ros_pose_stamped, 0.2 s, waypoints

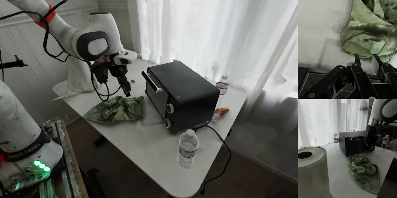R 412 31 166, 10 -2 -99, 13 99 -1, 26. Camera 197 -501 566, 42 66 -62, 81 -58 -6
pose: {position: {x: 0.4122, y: 0.0309, z: 0.1657}, orientation: {x: 0.063, y: 0.997, z: -0.006, w: 0.050}}
gripper: {position: 0.0261}

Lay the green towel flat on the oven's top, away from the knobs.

pose: {position: {x: 0.3986, y: 0.0775, z: 0.1477}, orientation: {x: 0.055, y: 0.998, z: -0.006, w: 0.018}}
gripper: {position: 0.0322}
